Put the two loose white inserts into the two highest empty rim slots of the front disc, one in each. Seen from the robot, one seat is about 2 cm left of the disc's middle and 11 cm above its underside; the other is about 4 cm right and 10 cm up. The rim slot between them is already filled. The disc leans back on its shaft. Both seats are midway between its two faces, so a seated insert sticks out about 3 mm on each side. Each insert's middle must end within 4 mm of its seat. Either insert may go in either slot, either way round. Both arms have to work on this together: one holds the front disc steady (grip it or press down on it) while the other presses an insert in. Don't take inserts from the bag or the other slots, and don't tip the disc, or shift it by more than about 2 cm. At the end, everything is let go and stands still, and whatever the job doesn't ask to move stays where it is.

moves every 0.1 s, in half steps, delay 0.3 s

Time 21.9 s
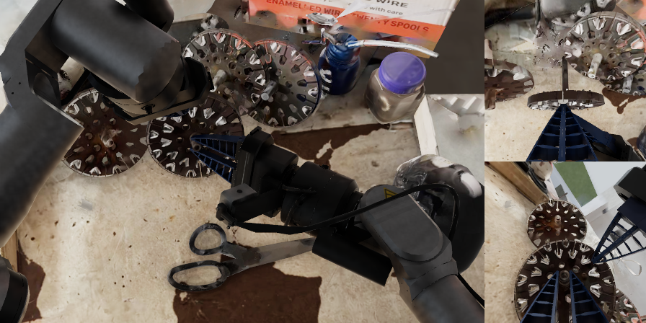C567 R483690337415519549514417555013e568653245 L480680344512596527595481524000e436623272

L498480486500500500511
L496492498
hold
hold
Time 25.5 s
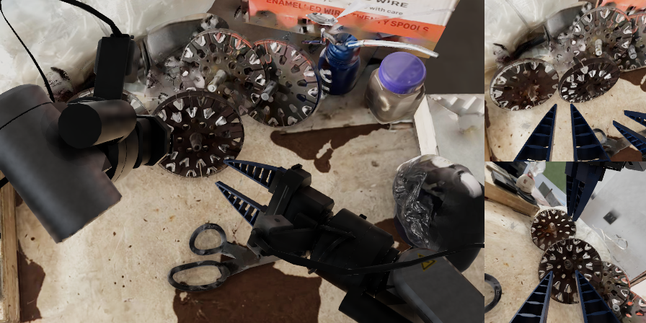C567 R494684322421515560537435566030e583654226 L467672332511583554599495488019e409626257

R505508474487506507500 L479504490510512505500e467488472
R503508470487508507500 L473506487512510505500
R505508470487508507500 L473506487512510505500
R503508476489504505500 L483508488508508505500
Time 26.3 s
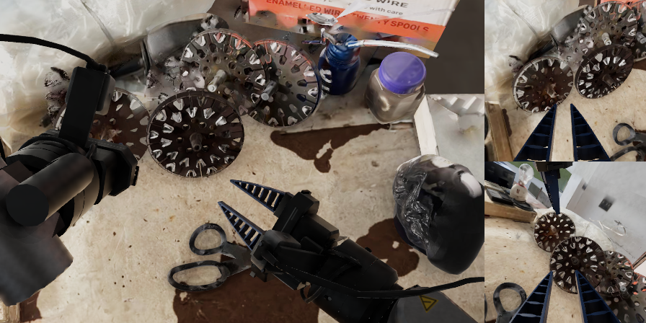C567 R495683315425515564550449570030e588653219 L458673328513576564597505475019e397623244

R503508476489504505500 L483504488508508503500
R501510486 L483504490508508503506
R501510492 L479504488510510505506
R501510494 L471506487511510507500
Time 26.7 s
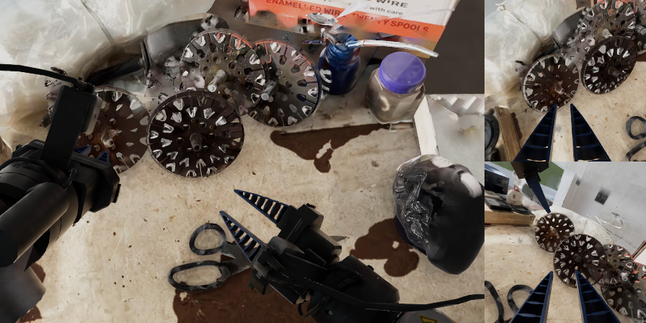C567 R496682310428516567556458571030e590652217 L453674326515571569595510469019e392621237

R501512494 L475504487512512505500
R501512494 L483504488506508503500
R501510494 L481504488508508505500
R500510496 L479502490512510505500
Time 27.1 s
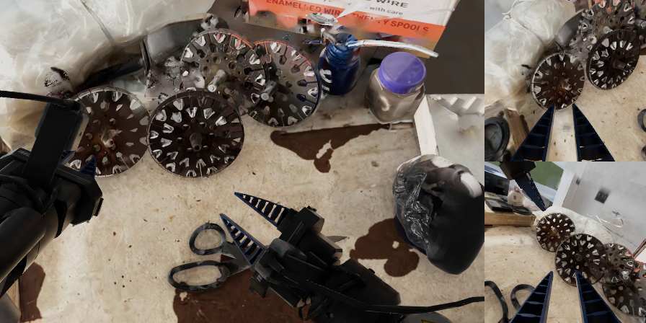C567 R496682310427516567556458571030e590652216 L448674325518566573591517463024e388618231

R500510496 L473508485510510505500
R500510496 L475506485510512505500
R501510494 L481506490508508505500
R501510494 L481506490508506505505
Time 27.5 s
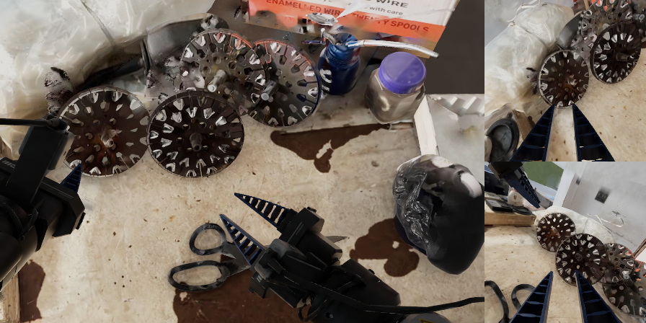C567 R496682310427516567556458571030e590652216 L444675323521561576588522458024e385615224

R500508496 L481504490508508503505
R500506496 L477506489508506505500
R498506496 L479504492508506505500
R498506496 L485504490506506503500
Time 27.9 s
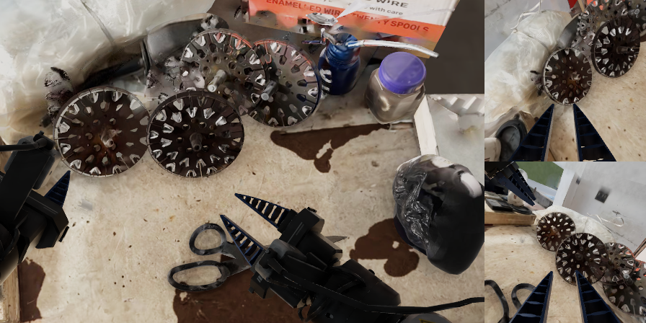C567 R496682310428517567556458571030e590652216 L440675321524557579585528454028e384613219

R500506496 L485504492506506503500
R500506496 L489504493504504502500
R500506496 L489504493504504502500
R500506498 L490502495504506502500
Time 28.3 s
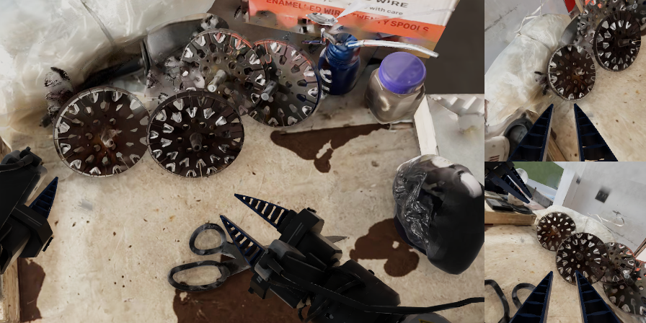C567 R496683310427517567556458572030e590652216 L436675320526553581581533452028e383611214

R500506498 L488504495504504502500
R500506498 L490502495504504502500
R500504498 L493504493504504500500
R500504496 L492504495
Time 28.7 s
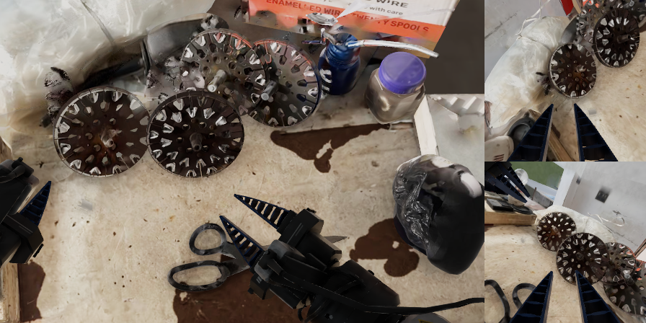C567 R496683310427517567556458572030e590652216 L434676319527551581579536451028e383611212

R500504496 L492504495504502500500
R500504496 L494502495504504502500
R500504496 L493504493504504502500
R500504498 L492502495
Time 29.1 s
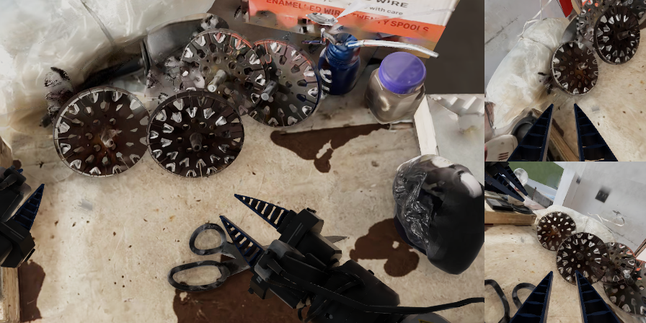C567 R496683310428517567556458571030e590652216 L432676318529549582578538450028e383611210

L492504495504504500500
L492502495504504500500
L493504493502502500500
L498502496
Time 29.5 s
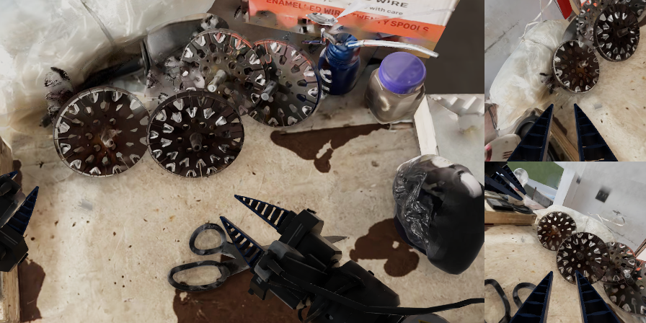C567 R496683310428517567556458572030e590652216 L430676318530547583575541449028e383611207

hold
hold
hold
R500500500e500500500
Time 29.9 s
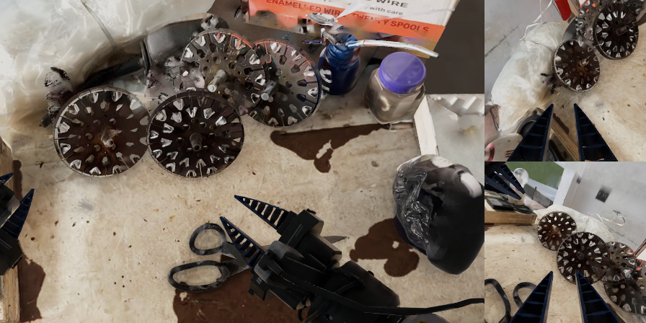C567 R496683310427517567556458572030e590652216 L430676317531547583575542449028e383611206

R493500505498502502500e497502506
R485500510495502506500e492504515
R476498516493500507500e487506525
R470498519493500507500e486504535
R461498524491500507500e481506542
R453502525489498509500e477504548
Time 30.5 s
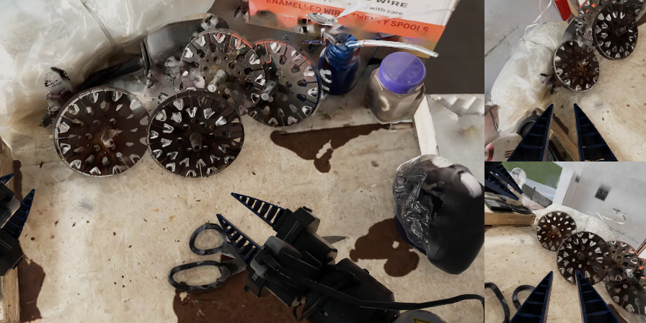C567 R493684311428517567558463572030e589652220 L430676317531547583575541449028e383612206

R449502525487498509500e474504552
R445506524485498504500e472500555
R439506524483496504500e467496561
R435508521483494504500e465494563
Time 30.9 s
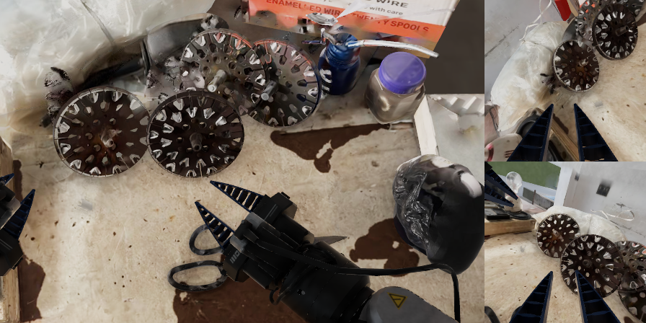C567 R485685317427519565560472575030e585653229 L430676317531546583575541449028e383612206

R434512517482494500500e463490564
R434516513482494496500e461484566
R435516507483492494500e459480564
R437518503481490492500e459476562
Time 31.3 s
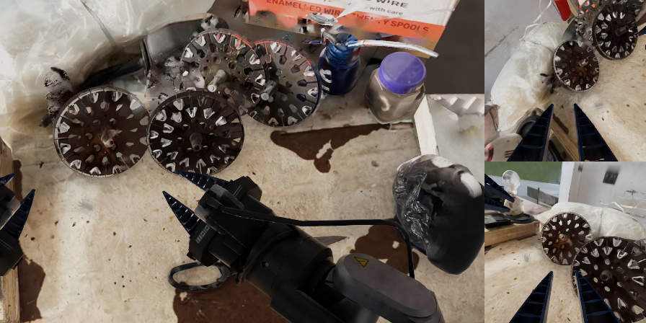C567 R473688321425527560558484580030e578652241 L430676317531546583575541449028e383612206

R440516500483490490500e457474560
R446516498485490488500e458470558
R452518495485490486500e458468554
R458516496486490484500e459466548
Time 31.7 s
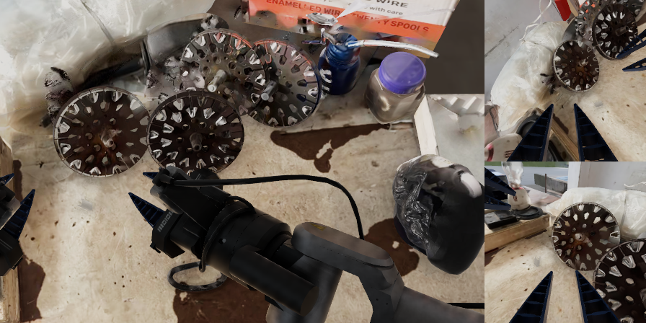C567 R461693321424539551553493585030e570647253 L430676317531546583575541449028e383612206

R463512492488490485500e461466542
R469508493489490487500e466466539
R477508493491492487500e468468533
R482506496491494487500e471470527
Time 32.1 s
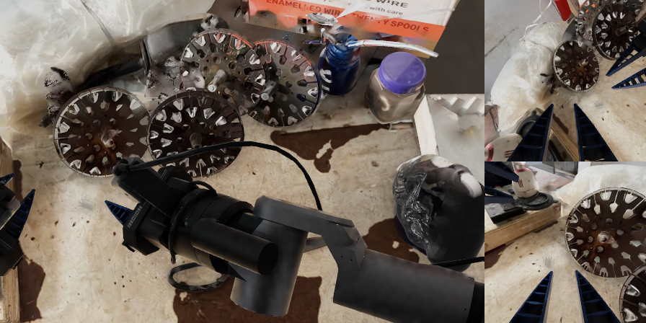C567 R453697320425553541547498588030e562641263 L430676317531546583575541449028e383612206

R485504494493494489500e476474522
R488502497495494491500e480480516
R492502495497496494500e487484511
R494500497e491490507
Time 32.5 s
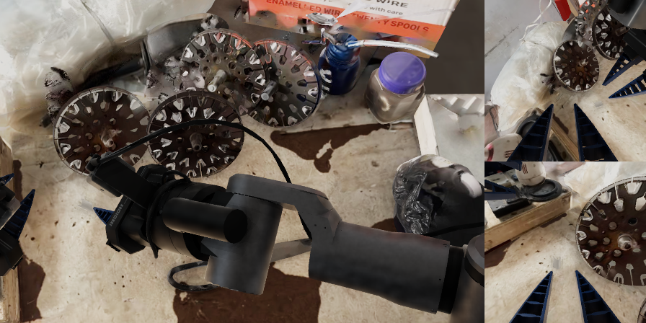C567 R449699318429562533542500591030e557635269 L430676317531546583575541449028e383612206

R496500498e496496504
hold
R496498498
R496498498
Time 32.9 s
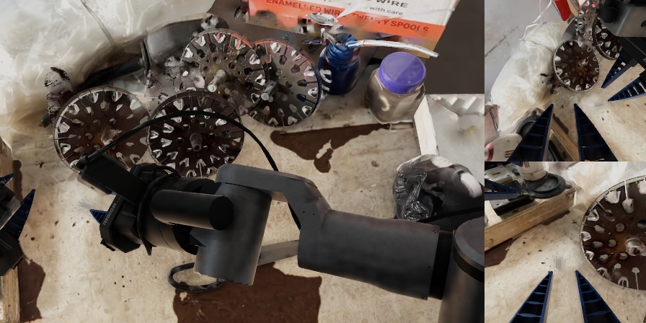C567 R449700318430565531541500591030e555633271 L430676317531546583575541449028e383612206

R496498498
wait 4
R496504500
R492508499
R492512499
R494512499
R494512499
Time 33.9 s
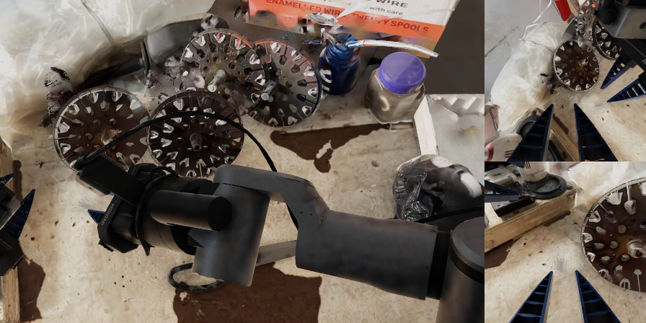C567 R447700318430564531541500591030e554633271 L430676317531546583575541449028e383612206

R494510499
R494508497
R496508500
R498508500
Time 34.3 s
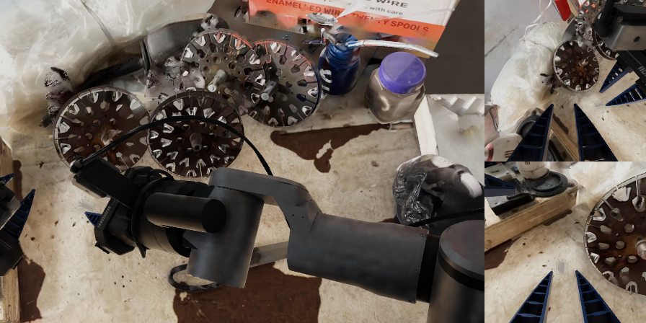C567 R446702318430564531541500591030e551633270 L430676317531546583575541449028e383612206

R498508502
R496508502
R496508502
R496510502e487490507
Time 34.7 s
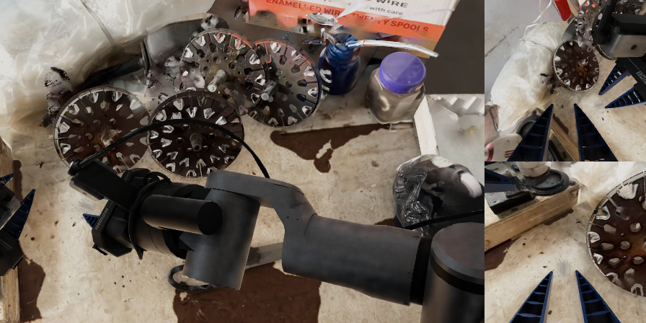C567 R445704318430564531541500591030e549633270 L430676317531546583575541449028e383612206

R496510502e487488507
R496508504
R496506502
R500504502500500498495
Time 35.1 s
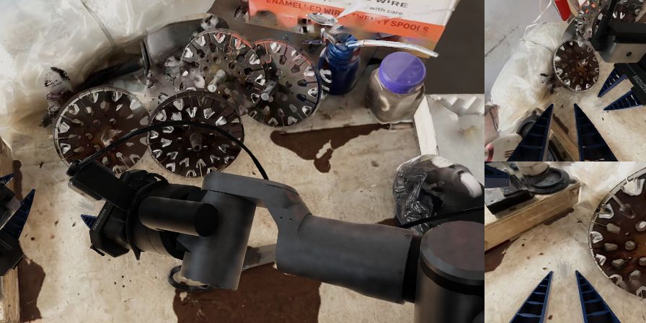C567 R444705318430564531541500591030e548633270 L430676317531546583575541449028e383612206

R502502500500500500495
R502502502500500500490
R502502500500500500490
R502502500500500498490
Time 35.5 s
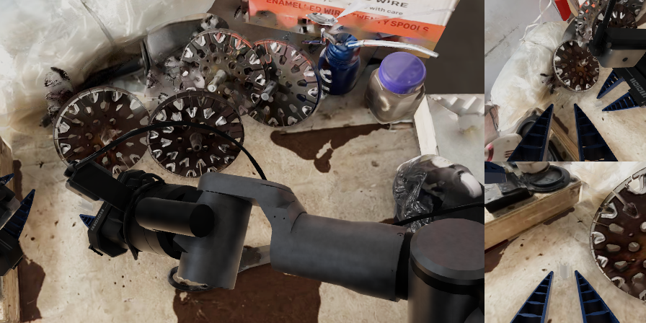C567 R443706318430564531541500591026e546632270 L430676317531546583575541449028e383612206

R500500500500500500491
R500500500500500500493
R500500500500500500494
R502502500500500500495
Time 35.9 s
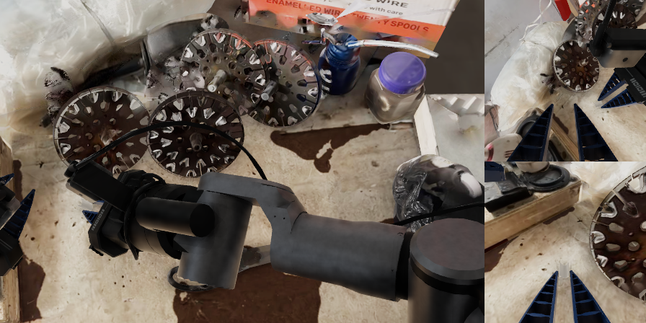C567 R443706318430564531541500591012e546632270 L430676317531546583575541449028e383612206

R502502500500500500495
R502502502500500500505
R502502502
hold
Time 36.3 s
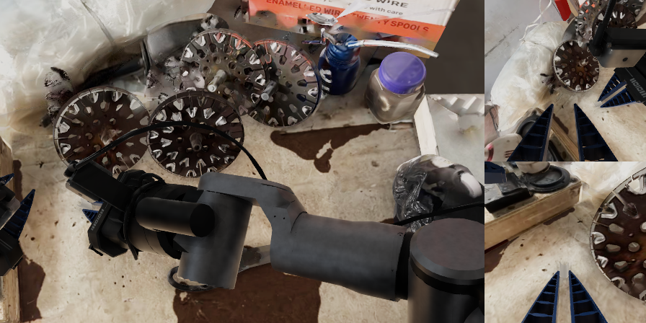C567 R443706318430564531541500591011e546632270 L430676317531546583575541449028e383612206

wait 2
R504490498498504500500
R508478499496508502500
R510470499493512505500
R512472501491512505500
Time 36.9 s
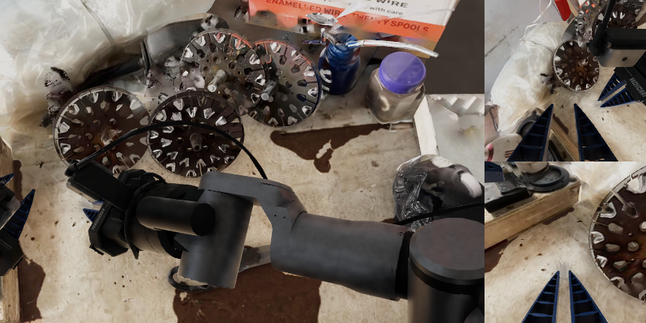C567 R444705318430565531542501591011e547632270 L430676317531546583575541449028e383612206

R508476499494508503500
R514478503494510503500
R520480504491514505500
R523480507491514505500
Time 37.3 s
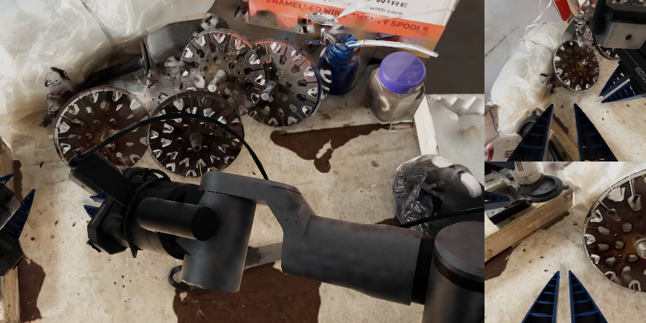C567 R445700318431564533548506588011e552634270 L430676317531546583575541449028e383612206

R523480507491514505500e524498503
R515486506494510503500
R517490506496508502500
R522486504494512503500
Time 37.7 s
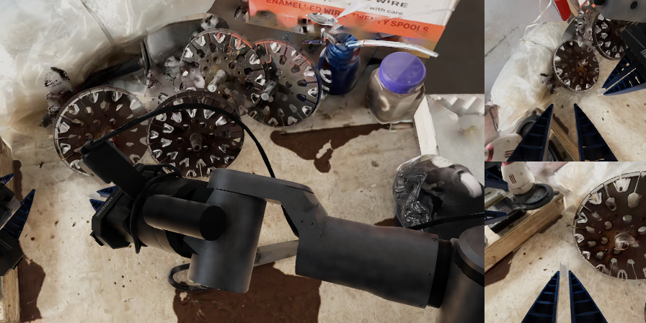C567 R450695319432564536557514581011e556635269 L430676317531546583575541449028e383612206

R525484509492514503500
R525484507491514505500
R519486506494510503500
R521488506494510503500
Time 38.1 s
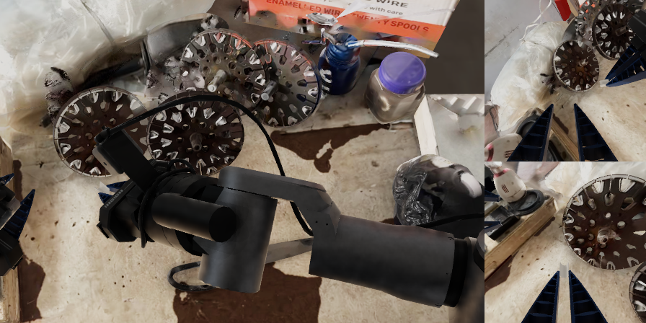C567 R453693320434565538562518577011e559635269 L430676317531546583575541449028e383612206

R523484507491512505500
R527484509491514505500
R525482509491514505500
R519486506494510503500
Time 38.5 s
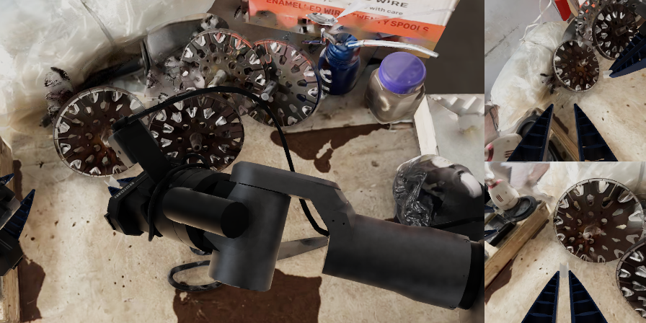C567 R458690321435565540568525569011e563635269 L430676317531546583575541449028e383612206

R521486506494512503500
R523486507492514503500
R525484509492514503500
R525482509493514505500
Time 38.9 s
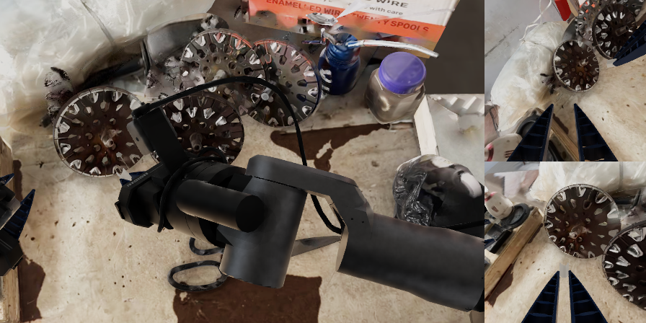C567 R461687322437565542572530563011e566636268 L430676317531546583575541449028e383612206

R521486506494510503500
R521488506494510503500
R525484509493514505500
R527484509491514505500
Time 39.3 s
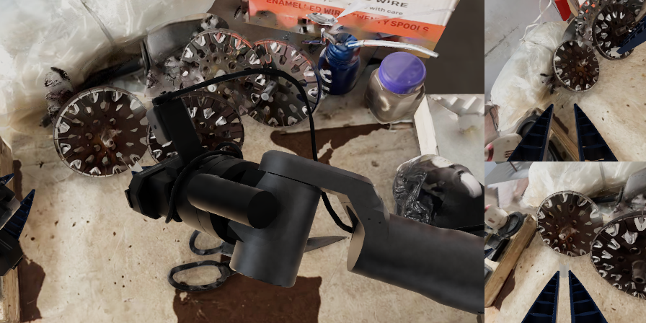C567 R466684323439566544576535555011e569636267 L430676317531546583575541449028e383612206

R527486509492514503500
R521488508494510503500
R517492508496508504500 L512502503504504502500
R519494510494510503500 L523504507508508505500
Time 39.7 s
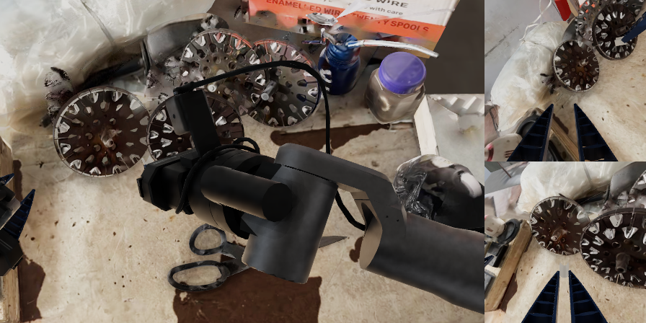C567 R471681324441567545580540545011e572636266 L430676317531546583575541449028e383612206

R519492508494512503500 L529506507508508503500
R519492508494512503500 L527506509508508503500
R519492508494510503500 L527506509508508503500
R519492510494510503500 L525506509508508503500
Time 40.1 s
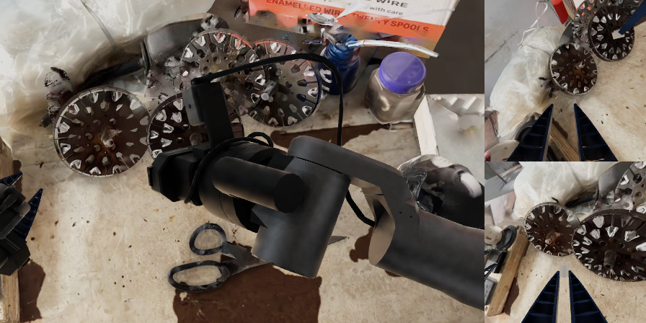C567 R474680326442567547582545537011e573636266 L434677318534543583571546447028e385616207

R519494510494510503500 L527506507508508505500
R519496508494510503500 L527506507508508505500
R519496510494512501500 L527506509508508503500
R517496510494512503500 L527506509508508503500
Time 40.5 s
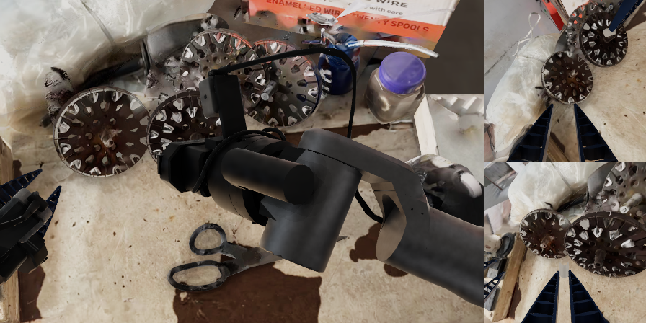C567 R477678327444568547583548529011e575636265 L440678319538540584567551446028e387621207

R515494510496510504500 L527506509508510503500
R517496508494510503500 L525504507508508503500
R519496508494510503500 L525506507508508505500
R519496510494510503500 L529506507508508505500
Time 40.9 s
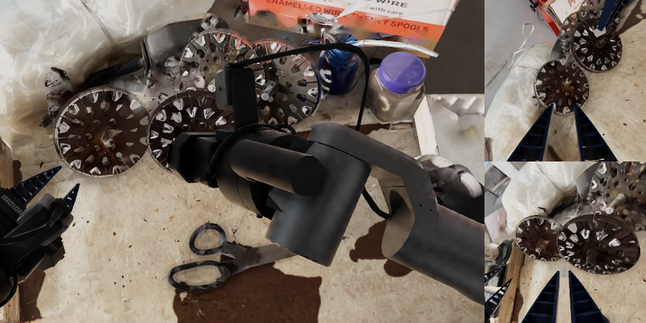C567 R481678329446569548584551521011e575636265 L445680321542536583562555445028e389626209

R519498510494510503500 L527506509508508505500
R519498512494512503500 L529506509508510503500
R521500512494512503500 L527506509508510503500
R519498510494510501500 L525506507508508503500
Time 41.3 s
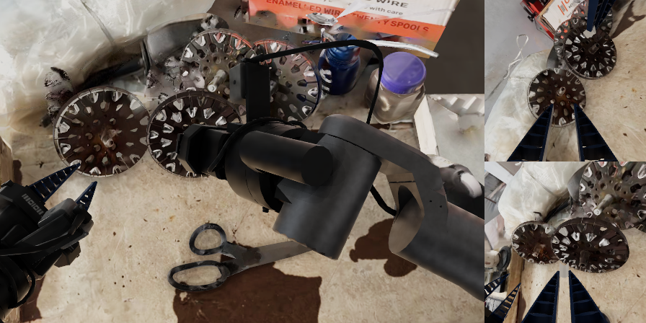C567 R483677330447570549583554514011e576636265 L450681322545533583558560444028e391630210

R519500510494510501500 L525506507508508503505
R519498512494510503500 L527506507508508505505
R521498512494512503500 L529506509508508505500
R521498512494512503500 L529506509508508503500
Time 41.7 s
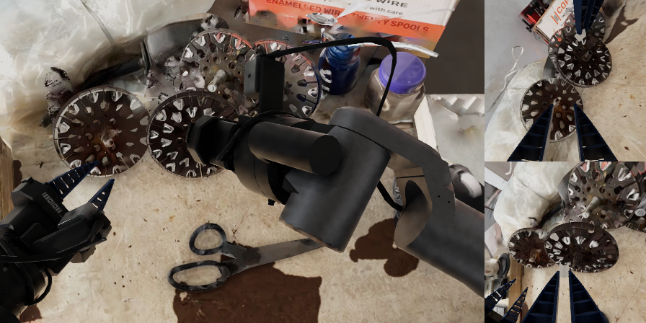C567 R487677332449571549583556504011e577636264 L456682324550529581552565444032e395634212

R519498510494510503500 L527506509510508503500
R519500510494510503500 L525504507508508503500
R519500512494512501500 L525504509508508503500
R519500512494512501500 L527504509508508505500
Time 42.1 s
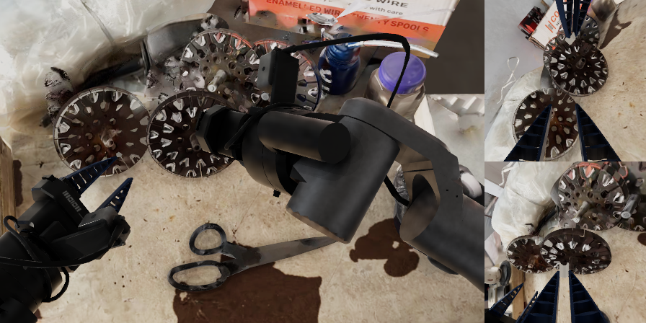C567 R489676334451572550581558497011e577636264 L462683325554526580547569445033e397637214

R515498512494510503500 L529506507508508505500
R515498512494510503500 L527506507508508505500
R515498512494510503500 L523506507508508503500
R511498509496508504500 L521504506506508503500
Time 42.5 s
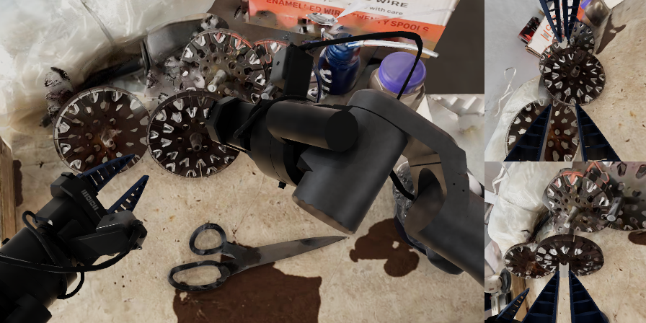C567 R493676336454573550580559487011e577636264 L468684327558523578541574447033e401641216

R511498507496508502500 L515502508506504503500
R507502507496506502500 L517502506506504503500e515514506
R503502508 L515502506504504502500
R501502510498504502500 L511502507504504502500
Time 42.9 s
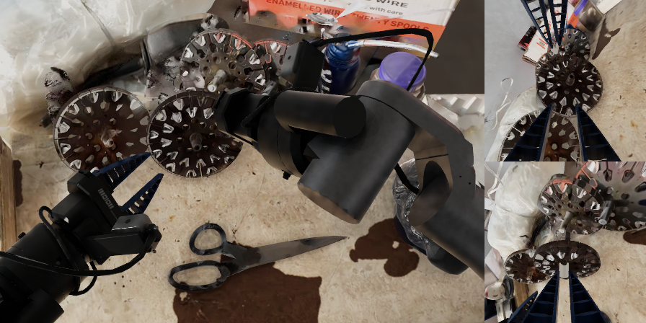C567 R495676337455574550578560481011e577636265 L471685327561521576538577448033e404643218

R501500508 L513502505504504500500
R501500508498504502500 L512502503504504500500
R501502508 L510500505504504502500
R501500506500504502500 L508500505
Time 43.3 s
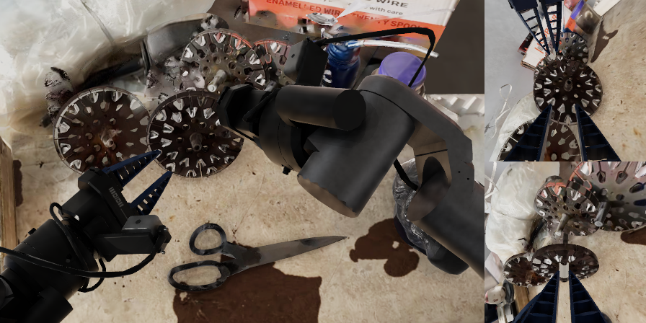C567 R495677338455575549577560479011e577636265 L475686328563520575535578449033e406645219

R501500506 L510502503504504502500
R501502506498504500500 L510504503
R501502506 L508500505502502500500
R501500506498502502500 L510500505504502500500
